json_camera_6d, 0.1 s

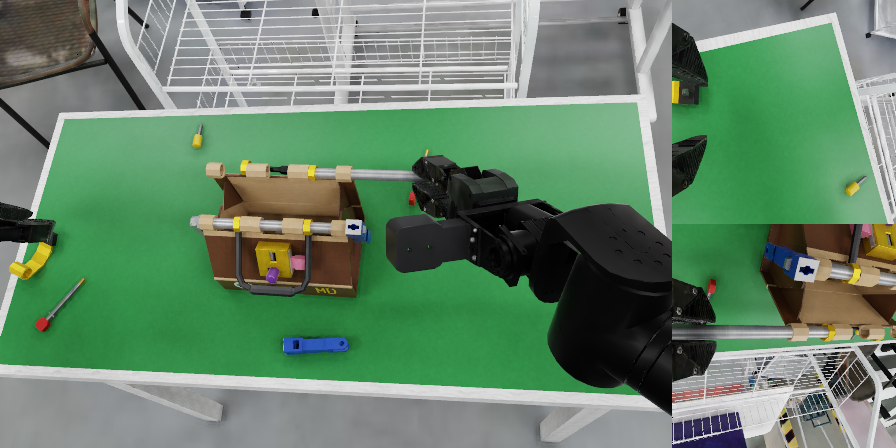R 109 -58 803, -34 -33 88, -4 -93 -36, 14. L -453 -5 967, 33 -3 94, 90 32 -30, 47. Camera 915, -16 -41 -90
{"right": {"position": [0.109, -0.058, 0.803], "rotation": [-0.941, 0.152, -0.302, -0.036, -0.933, -0.358], "gripper": 0.014}, "left": {"position": [-0.453, -0.005, 0.967], "rotation": [0.296, -0.946, -0.133, 0.897, 0.323, -0.302], "gripper": 0.047}}

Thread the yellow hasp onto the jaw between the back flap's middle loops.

{"right": {"position": [0.109, -0.058, 0.803], "rotation": [-0.941, 0.152, -0.302, -0.036, -0.933, -0.357], "gripper": 0.000}, "left": {"position": [-0.465, 0.003, 0.972], "rotation": [0.300, -0.944, -0.138, 0.893, 0.329, -0.307], "gripper": 0.048}}
